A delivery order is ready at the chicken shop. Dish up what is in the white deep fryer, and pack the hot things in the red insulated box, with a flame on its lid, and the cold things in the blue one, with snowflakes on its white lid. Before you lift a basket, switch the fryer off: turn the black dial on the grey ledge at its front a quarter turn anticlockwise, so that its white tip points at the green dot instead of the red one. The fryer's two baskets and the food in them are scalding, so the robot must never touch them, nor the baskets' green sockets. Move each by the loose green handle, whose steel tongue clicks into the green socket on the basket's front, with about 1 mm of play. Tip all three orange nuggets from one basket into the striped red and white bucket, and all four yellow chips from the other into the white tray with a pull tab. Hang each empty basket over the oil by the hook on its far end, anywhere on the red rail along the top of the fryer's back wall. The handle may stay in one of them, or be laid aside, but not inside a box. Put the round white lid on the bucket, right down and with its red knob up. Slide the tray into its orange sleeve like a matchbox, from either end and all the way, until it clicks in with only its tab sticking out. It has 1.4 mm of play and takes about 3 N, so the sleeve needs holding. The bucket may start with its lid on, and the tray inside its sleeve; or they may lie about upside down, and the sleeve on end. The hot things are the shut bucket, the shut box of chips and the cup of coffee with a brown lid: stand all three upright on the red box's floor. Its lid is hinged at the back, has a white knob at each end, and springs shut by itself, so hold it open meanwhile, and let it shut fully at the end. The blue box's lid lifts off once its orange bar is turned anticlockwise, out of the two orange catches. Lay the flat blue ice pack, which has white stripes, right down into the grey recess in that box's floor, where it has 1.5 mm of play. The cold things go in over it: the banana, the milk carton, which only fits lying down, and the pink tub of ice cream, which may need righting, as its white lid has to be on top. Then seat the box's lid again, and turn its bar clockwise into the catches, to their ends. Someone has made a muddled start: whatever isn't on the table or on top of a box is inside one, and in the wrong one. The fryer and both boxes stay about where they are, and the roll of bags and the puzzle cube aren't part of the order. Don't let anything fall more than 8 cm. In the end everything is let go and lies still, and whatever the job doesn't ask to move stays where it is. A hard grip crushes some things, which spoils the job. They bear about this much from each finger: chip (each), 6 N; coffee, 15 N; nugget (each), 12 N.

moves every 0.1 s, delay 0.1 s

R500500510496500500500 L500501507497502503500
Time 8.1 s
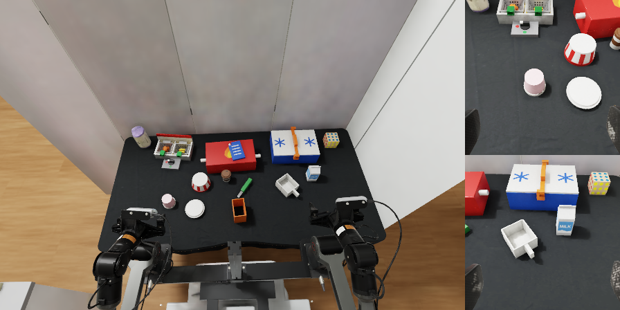C556 R573701335496555583600498506100 L423703327508564577600498491100

R499500520492500500500 L500501513495505507500
R499499533488501500460 L500502522492508511500
R500497541488501499460 L500500529492510514500
R500495532492501499460 L500497524495508510500
R500495534493501500472 L500497525496509510460
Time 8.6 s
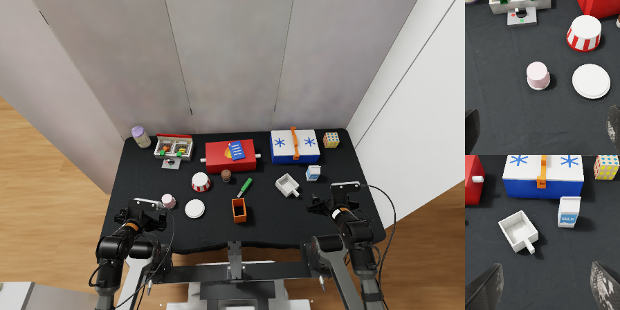C556 R572703344497568573600498506060 L423706333507573568598508482100

R500497538491501500485 L500498528494509510460
R500497535492501500495 L499498526495508509460
R500498537493501500500 L500498527496509508460
R500499540492501500500 L500499528495511508469
R499500540493501500500 L502499527495511507487
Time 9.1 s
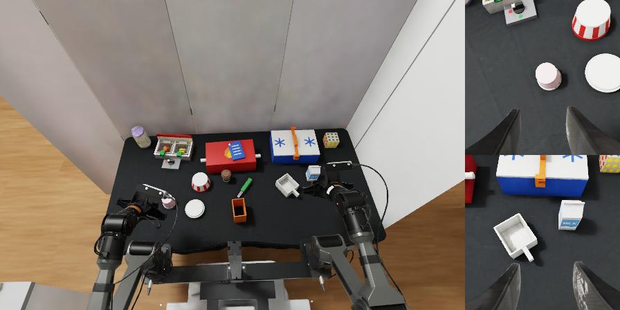C556 R571703357498578563600498506039 L421707341503581559593519469030

R500501541493502500500 L503500528495511506500
R500502543493502500500 L502501528495510506500
R500503545493501500500 L501502529495511507500
R500504547493501500500 L501502529495511507500
R500506547494501500500 L501503530495512507500
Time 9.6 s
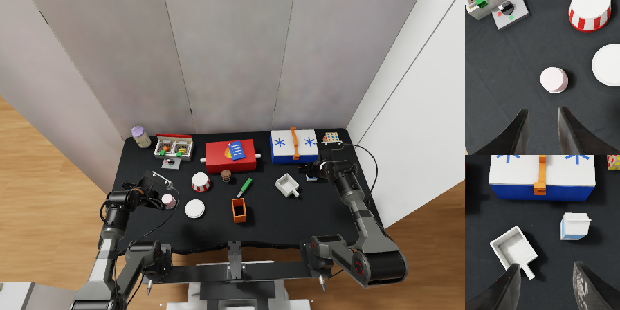C556 R570706375499587550600499505039 L421708352503588547584523451022

R500506546494501500500 L501503530496512507500
R501504533496501500500 L500502522498509505500
R501505532496502500500 L500502523498509505500
R501507535496502500500 L500504525496510505500
R501510541495502501500 L499505529495511506500
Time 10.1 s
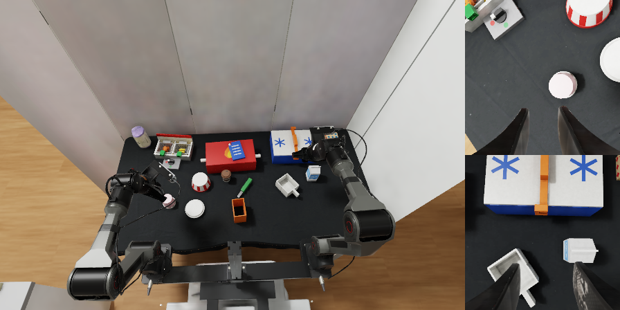C556 R569709390499590544600499504039 L421710360503591541575525439022

R502508529496501500500 L499504522497508504500
R502509529496501500500 L499505522497509504500
R502511532496502500500 L499505525497510504500
R502513539496502501500 L499506529496512505500
R502510528497502501500 L499505522497509504500
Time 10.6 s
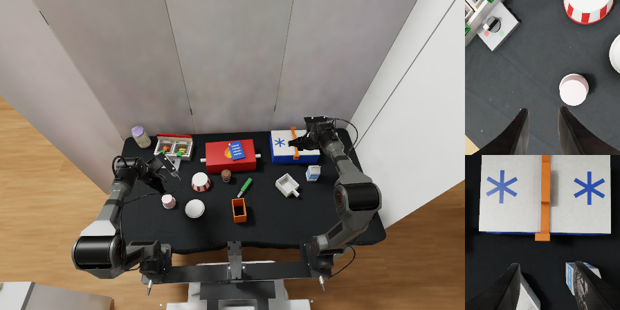C556 R568713404500592539600499504039 L421713369503595532564523427022

R503512527497502500500 L499506522497509504500
R503516530497502500500 L498508523496510504500
R502519536497502501500 L498510527495513505500
R502515525 L498508519496510503500
R503518523 L498510521495511504500
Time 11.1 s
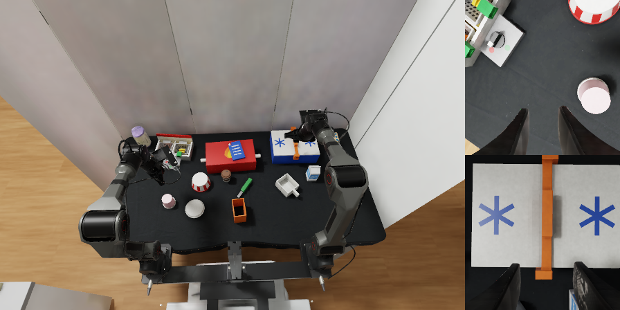C556 R568720417500594535600499503039 L421716379502596527551522417022

R503523525 L497512525494513504500
R503521524 L498511524495512504500
R503513516 L498514528494515505500
R503503509 L497517532494517505500
R503498506 L498514524495514504500
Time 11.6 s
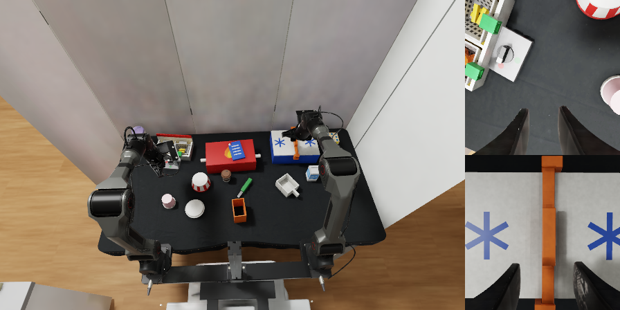C556 R567729424500595532600499503039 L420721390502598521534519408022

R503497505 L498516524495515504500
R503497504 L497519528494516504500
R503498503 L497516524495513503500
R501499502 L497520523496514503500
L497521522496513503500
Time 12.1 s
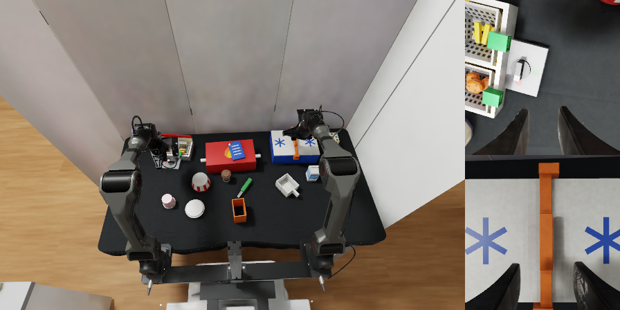C556 R568728425500594534600499502039 L419728402501599515513515402022

L497522523496513503500
L498517515497510503500
L498515510498507502500
L498514508498505501500
L498514509499504501500
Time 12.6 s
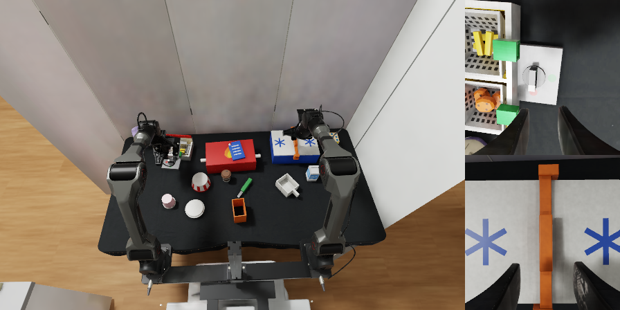C556 R568728425500594534600499502039 L418735409500599512498512401022

L499513508499504501500
L499511507499503501500
L499509507500503501500
L499508507
L499508507500503501500
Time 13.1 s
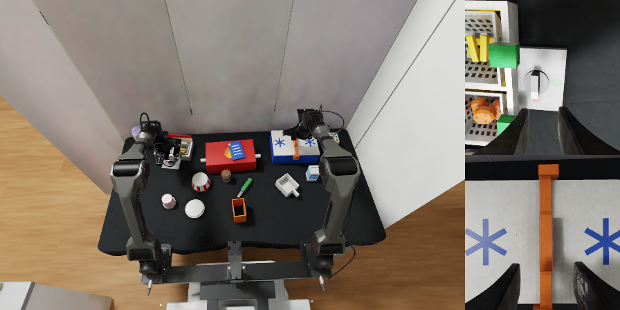C556 R568728425500594534600499502039 L418740411500600509493509401022

L499508507
L499505506
L499503504
L499502504
L499501503
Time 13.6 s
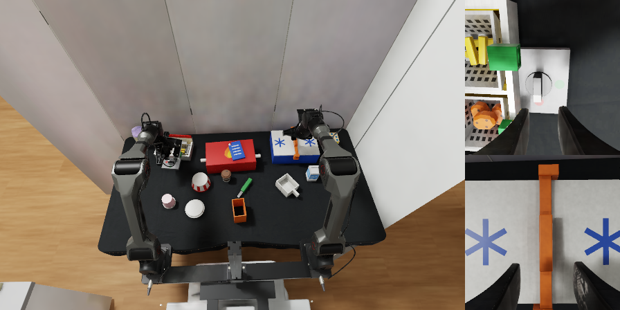C556 R568728425500594534600499502039 L418742412500600509491508401022

L499501503
L499501503
L499501503
L499501502
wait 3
R501511506 L501510502
R501520510 L501519504501500499500
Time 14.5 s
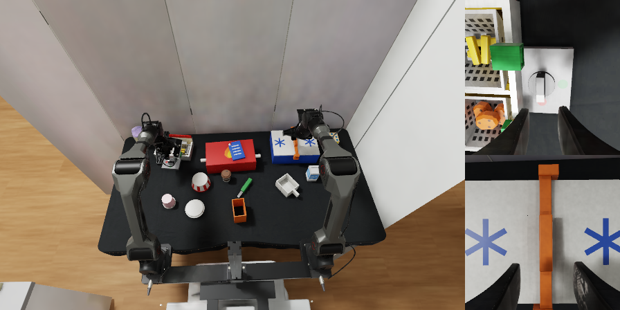C556 R568728426500594534600499502039 L418742413500600509491509401022

R501519509 L500518504
R502518508 L500519502
R502515508 L500519500
R502514508 L501519499
R502513506 L501517498
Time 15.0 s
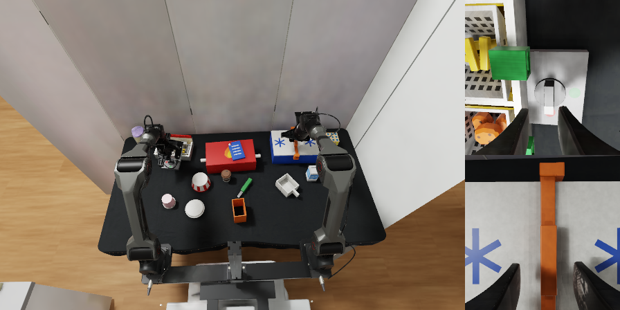C556 R568736429500594534600499502039 L418749415500599511490511401022

R503510505 L501515497
R503508504 L501513497
R503507504 L501512497
R503506503 L501511497
R503506503 L501511497
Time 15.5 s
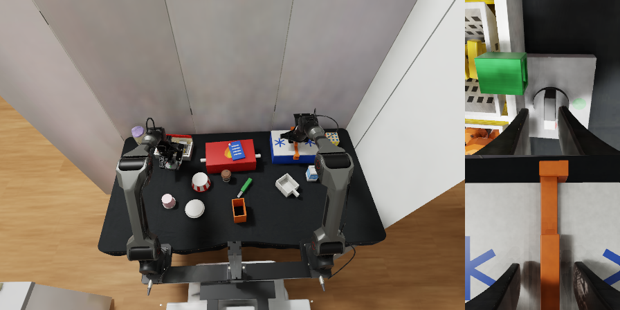C556 R568741431500594534600500502039 L418754416500599511490511401022

R503503502 L501508496
R502501501 L501506496
R502500501 L501504496
R502500501 L501503496
R502500501 L501503496
R502499501 L501503496
R502500500 L501503496
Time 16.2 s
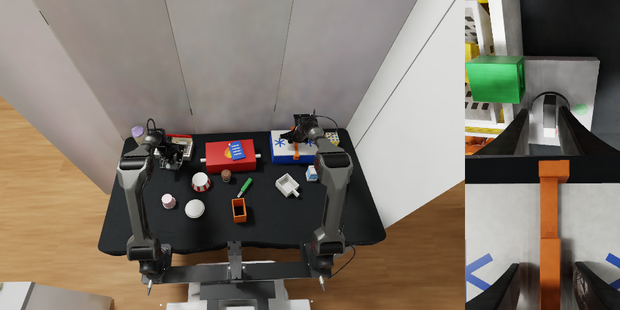C556 R568742431500594534600500502039 L418756416500599511490511401022

L501502498
R501500500500501500462 L501501499500499500487
R501500500500501500462 L500500500500499500487
R500500499500501500477 L500500500500500500494
R500500499500500500487
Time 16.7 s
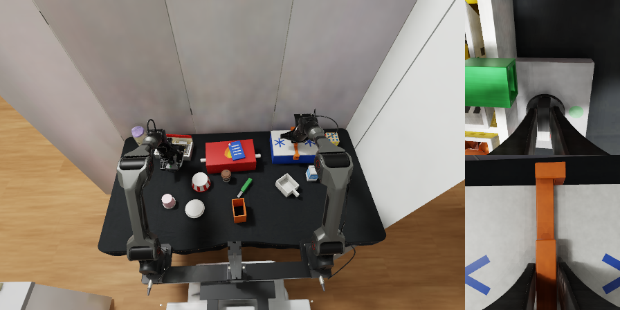C556 R568742431500594534600500501014 L418757415500599510490510401010

R500500500500500500487
R500500500500500500487
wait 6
R499500499500493499490 L500499500500493499500
R499500499500486499490 L500499500500485498500
R500500499500480499490 L500499500500478497500
R499500499500476499490 L500500500500475496500
R499500499500475499490 L500499500500474496500
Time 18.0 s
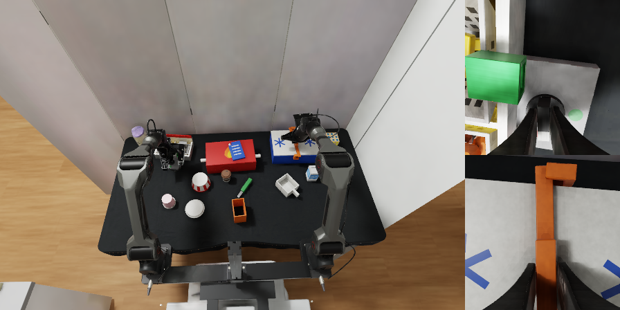C556 R568742431495594534599500514014 L418757415500600510505510401010

R499500499500475498490 L500499500500474496500
R499501499499475498490 L500500500500473496500
R499501499499474499490 L500499500500473496500
R499501498499474499490 L500500500500473496500
R499501498500474499490 L500500500501473496500
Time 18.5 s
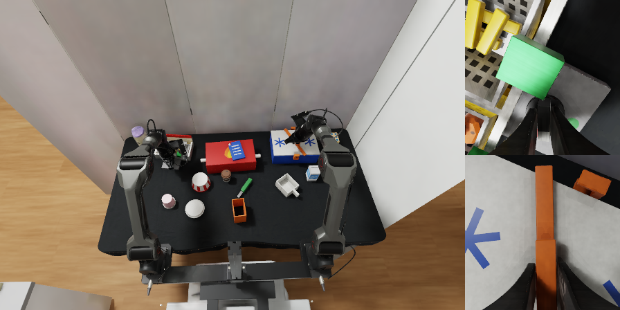C556 R568742431483594530587500549014 L418757415500600510542509410010

R499500498500475498490 L500499500501473496500
R499500498500477499490 L500499500501473496500
R499501498499484499490 L500499500500473496500
R500501498499491499490 L500499500500474496500
R500501498499495499490 L500499500500474496500
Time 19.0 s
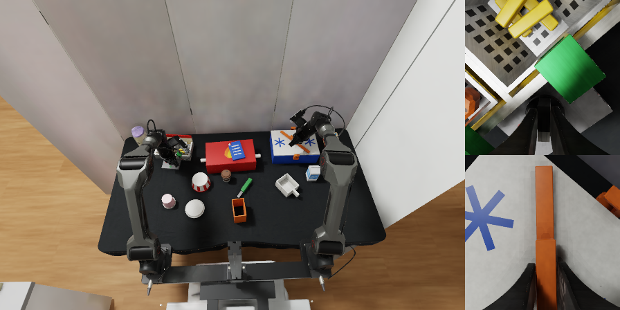C556 R568741431477594526574500567014 L418757415500600510569507428010

R500501498500497499490 L500499500501474496500
R500501498500497499490 L500499500501473496500
R500501498499497499490 L500499500500473496500
L500499500500473497500
L500499499500473497500
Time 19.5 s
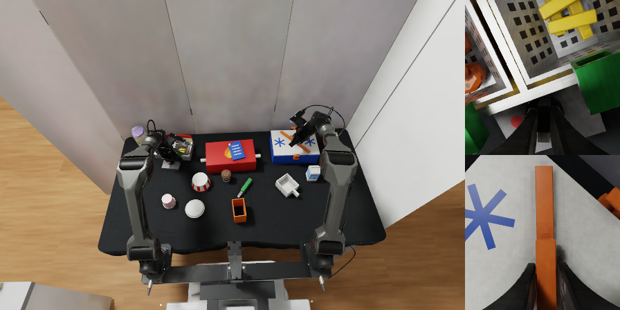C556 R568741431477594525572499569014 L418757415500600510590504457010

L500499500500474497500
L499499500500474497500
L498499500500476497500
L498499499501478498500
L499499500501486499500
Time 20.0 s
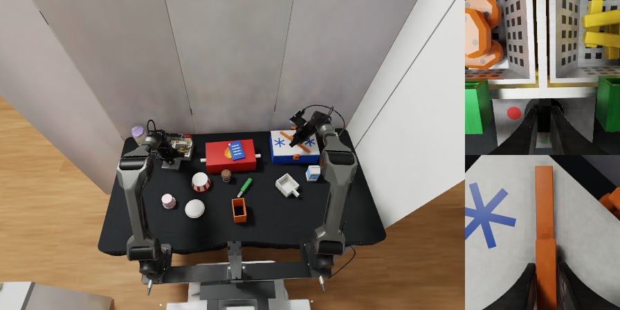C556 R568741431476594525572500570014 L418757415500600510600500492010

L499499500501493500500
L498499499500496500500
L498499500500497500500
L499499500500497500500
L499499499500497500500
hold
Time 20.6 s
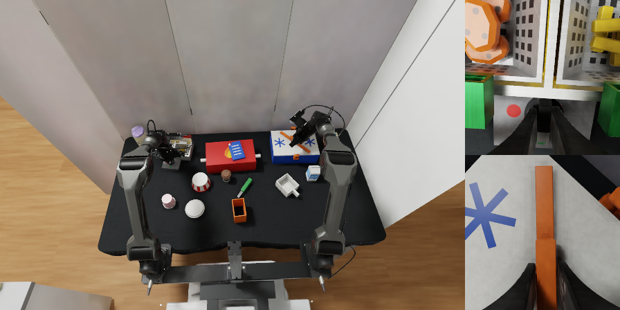C556 R568741431476594525572500570014 L418757415500599510600500499011

hold
hold
hold
R500493500 L500499500500499500509
R500486500 L500499500500500500509
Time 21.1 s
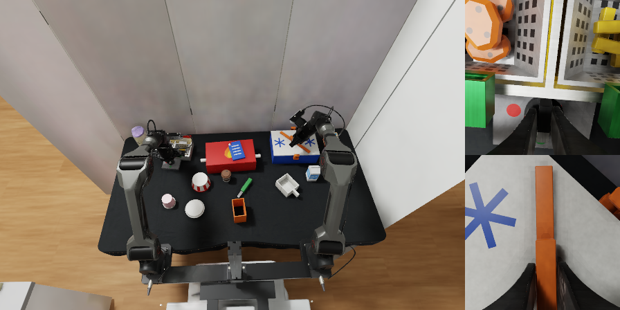C556 R568741431476594525572500570014 L418757414500599510600500501013

R500478500 L500499500500502500505
R499471501 L500499500501503501500
R503461495501503503490 L500485498
R507453489501505504490 L500471497
R514457479500508506490 L499465497
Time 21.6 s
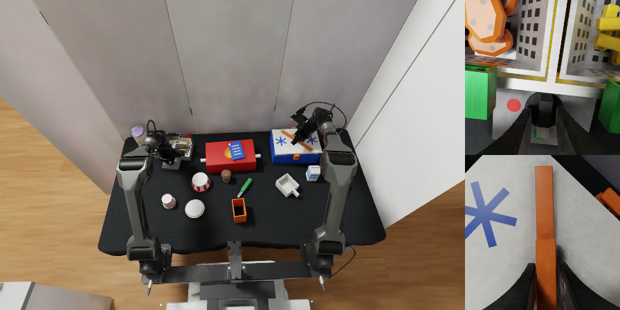C556 R569736429478595521570501571014 L418755414500599511600500503019

R521465475500512507490 L499467495
R523473471499513508490 L499470496
R516481478499511507490 L499478498
R515486477500511507490 L499476493
R516488474501512508490 L498472488501501500500
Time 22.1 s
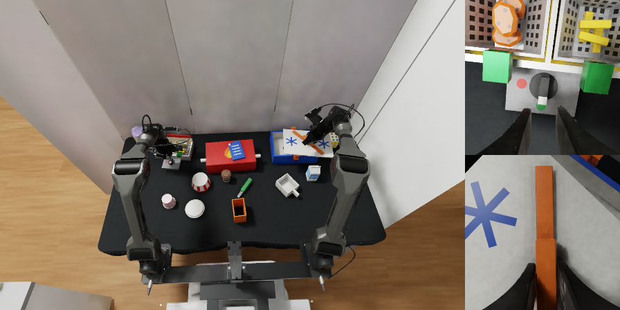C556 R579726417475595519579509561014 L418743412500599511600500503019

R520489470501514508490 L497467483502501500500
R517488480503511506490 L497475485
R517490480504511505490 L497477481502500500500
R518492478504512504490 L496476476503500500500
R522494473504515504490 L496472472505499500500
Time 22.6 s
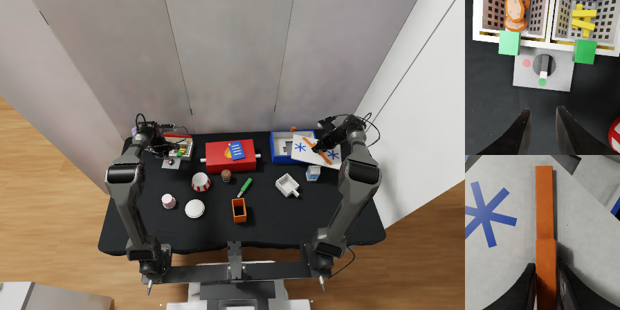C556 R586726406471594520585516550014 L417732407500599515600500503019

R518494480504512503490 L497477481505500500500
R518495480504513503490 L497478481507500500500
R518497477505514503490 L496478478508499500500
R521499472505516502490 L495475474509499500500
R517498480505513501490 L496480482508499500500
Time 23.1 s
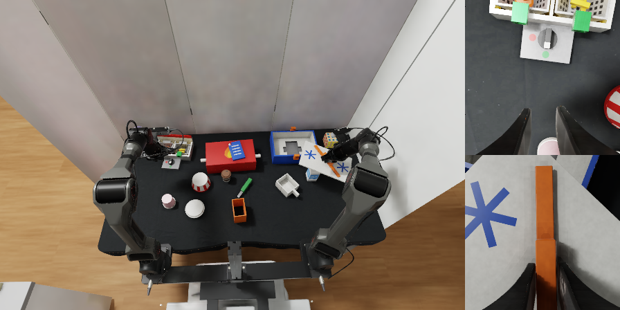C556 R595727393472593524592519535014 L416722395499598522600500504019

R518499480505513500490 L496480481509499500500
R519501478505514500490 L497479477511499500500
R521504472505516500490 L496477472512499500500
R517502481505513499490 L497482480510499500500
R515502484504512498490 L497482479511499500500
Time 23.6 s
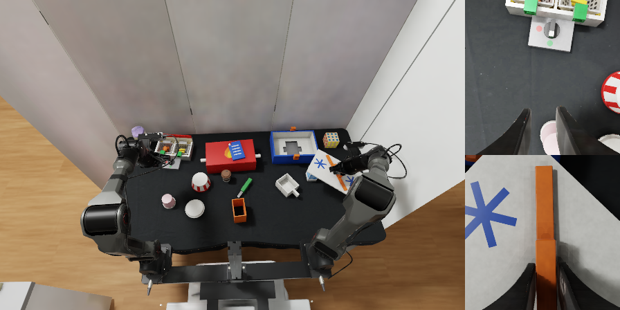C556 R603730381476593530596519520014 L415713384498594534600500506019

R515504484504512497490 L497480475513499500500
R515506481504513497490 L496477472514499501500
R515509480504512497490 L496476470516498501500
R515510481504512496490 L497476469517498501500
R513509485503510496490 L497479473516498501500
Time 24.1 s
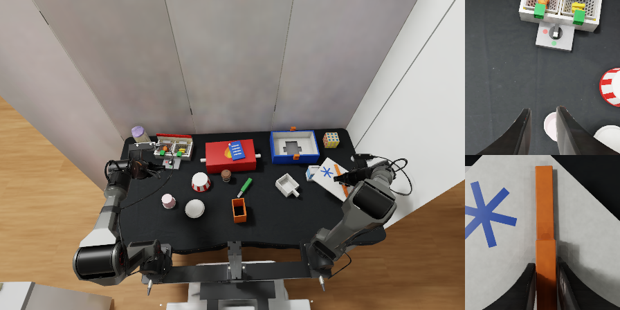C556 R609736370484593533599515506014 L413703370495585553600500509019

R513512485503510494490 L496479472517498501500
R513516483502509493490 L496478470518497502500
R511514486502508494490 L497482476515498502500
R511518486501508493490 L497483478515498502500
R511521486501508493490 L497483478515498502500
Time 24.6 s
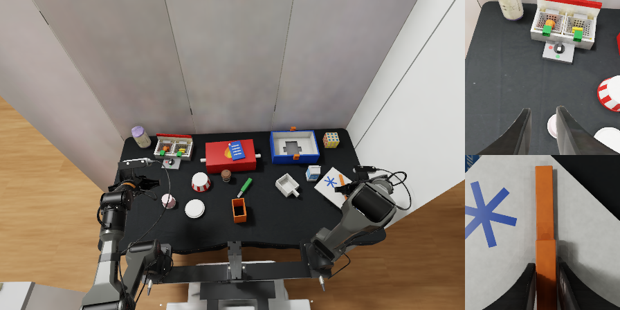C556 R612742363492594533600509499014 L412696358491572569599500513019

R510517489501507494490 L497487484512498502500
R509517492501506495490 L499492493507500501500
R507517495501505496490 L501496500
R506518495500505497490 L501497502
R505516496500505497490 L502497503
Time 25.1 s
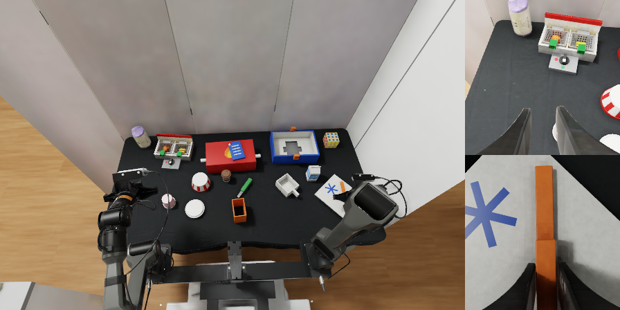C556 R614751358500594533600502495014 L411693352488563576599501515019

R505512496500504498490 L502497503
R505508498501504498490 L501497502
R504507499501504499490 L501497502
R503507499501504499490 L501498502
R503508499501504499490 L500498502
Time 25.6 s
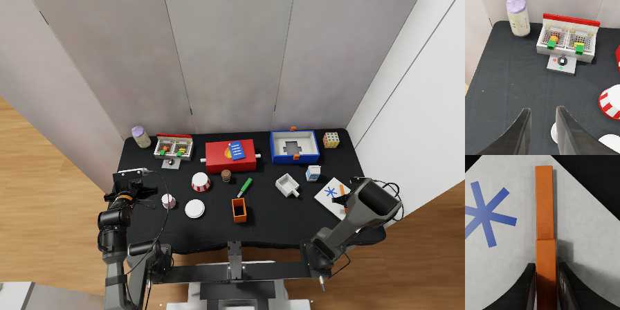C556 R614755358501595533600501494014 L411692353488563577599500515019

R503508499501504499490
R503508499501504499490
R503505499501504500490
R503502499500504500490
R502501498500504500490
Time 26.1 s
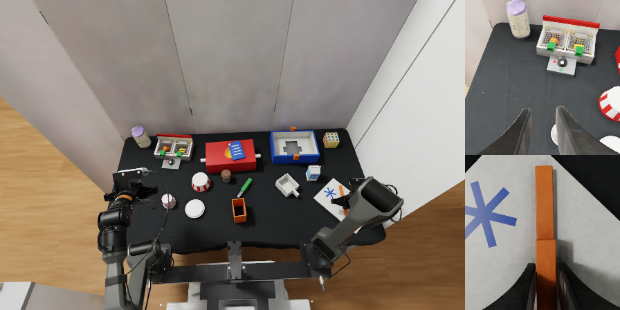C556 R614758358502594533600500494014 L412692353488562577599500514019

R502501498500503500490
R502501498500503500490
R502501498500503500490
R502500498
R502501498
hold
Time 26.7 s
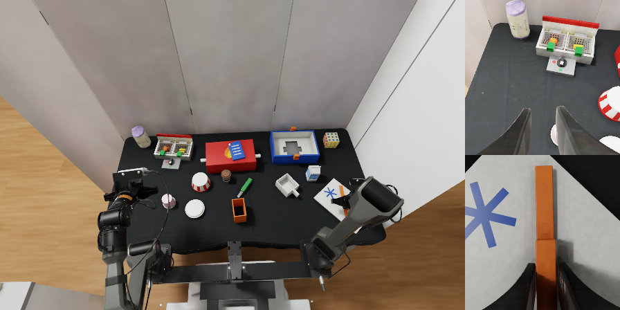C556 R615758358502594533600500493014 L412692353489562577599500514019

hold
hold
hold
hold
R500500499500500500515
R500500500500500500515
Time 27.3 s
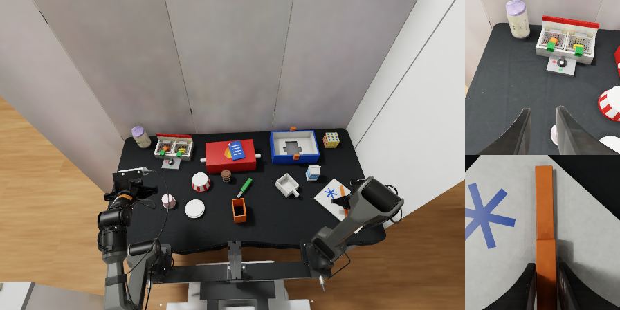C556 R615758358503594534600500491015 L412692353489562577599500514019

R499500500500500500512
R498500501
R498500501
R498499501
hold
R499487496
R499475492
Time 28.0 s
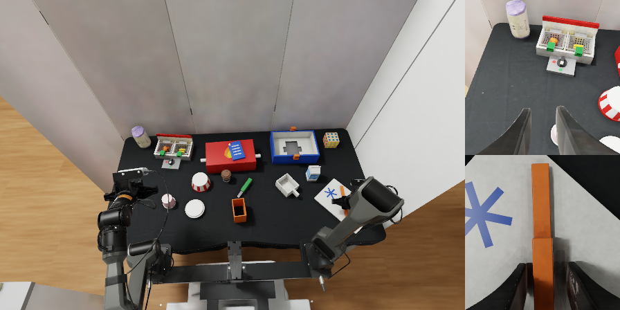C556 R616758357504594533599500490028 L412692353489562577599500514019

R496464489
R493460489499498501500
R479458501497494505540
R465458512495490508540
R459466518494489508540
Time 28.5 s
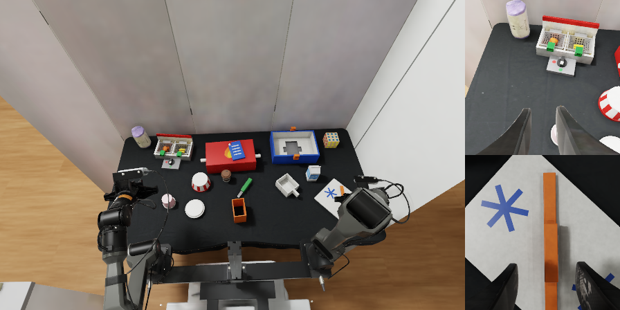C556 R610742356499595532600503495062 L412692353489562577599500514019

R460475519494490508523
R463480520494492506509
R476485515496495504500
R476486515496495503500
R472486517496494503500
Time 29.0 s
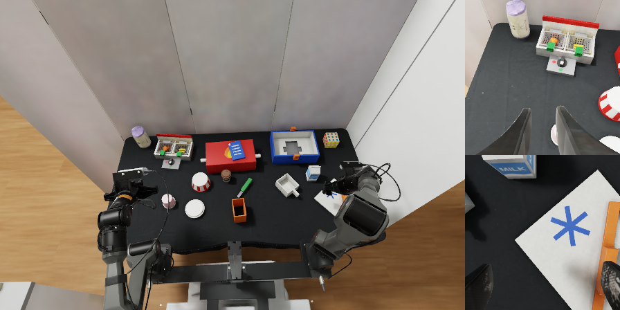C556 R597735363487596525599512505084 L412692353489562577599500514019

R466485521496493504500
R476489515496495503500
R475490515496496502500
R471490517496495502500
R466488521496495502500
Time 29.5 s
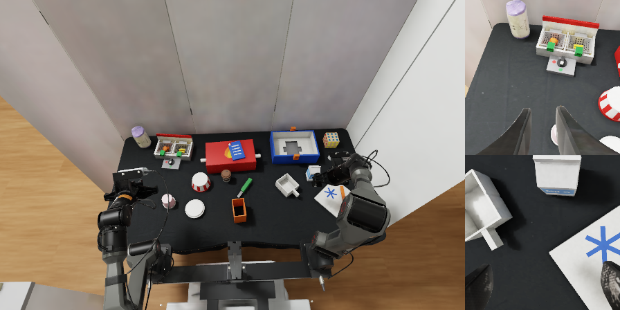C556 R585731369481596519598517512084 L412692353489562577599500514019

R476491515497496501500
R475491515497496500500
R471490517497496500500
R466489520497496500500
R475491515498497500500
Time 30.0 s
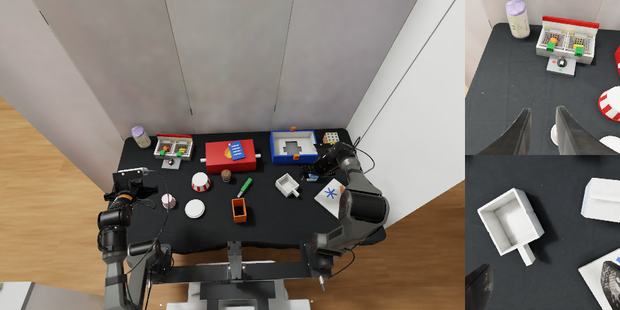C556 R572728377479597514597519518084 L412692353489562577599500514019

R475491514499497499500
R471491516499497498500
R466489520499497498500
R475491515
R475492515499498498500
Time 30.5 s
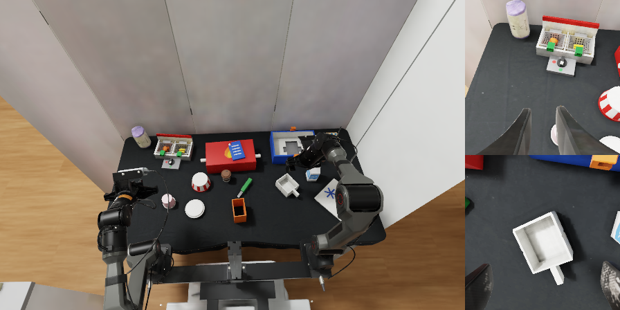C556 R558724384478597511596519522084 L412692353489562577599500514019

R471491516500498498500
R465490519500498497500
R475492514
R475492514501499497500
R471491515502498497500
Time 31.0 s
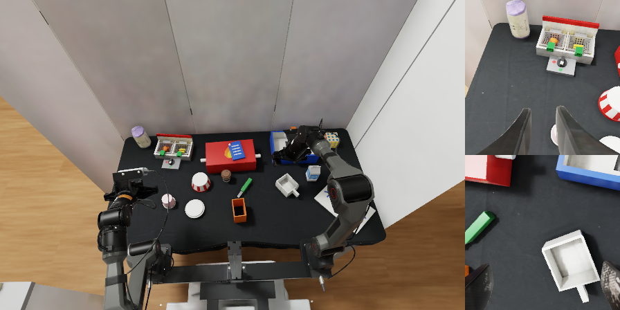C556 R546722390480597510596517524084 L412692353489562577599500514019

R465490519503498496500
R474492514502499497500
R474493514503500497500
R471492516504500497500
R465491520505500496500
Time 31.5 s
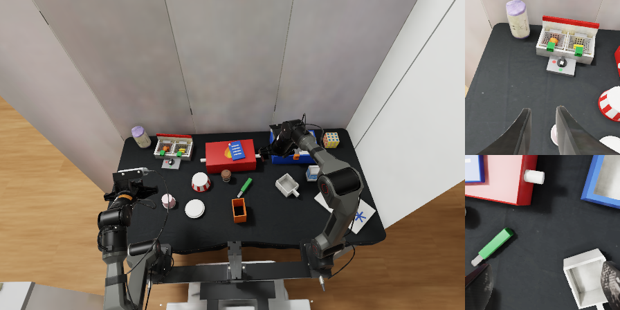C556 R534720395483598512596514526084 L412692353489562577599500514019

R474492514504500497500
R474494514504501497500
R471494516505501496500
R464493520507502496500
R474494514505501497500
